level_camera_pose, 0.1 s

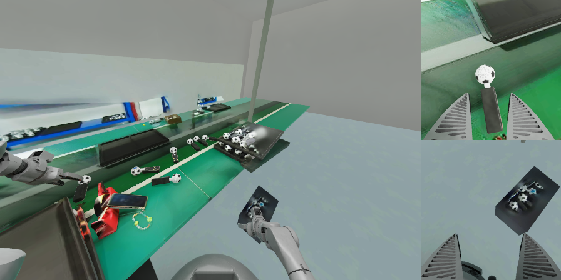R 246 853 380, -1 87 48, 100 1 0, 119. L -759 515 445, -16 86 48, 94 -1 33, 75. Base. Camera 621, 0 50 87, 100 0 0
R561713345499587548600501500119 L310629361484586548594499533075 B500500500

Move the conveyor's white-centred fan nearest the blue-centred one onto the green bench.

L310630362483586549594498535076
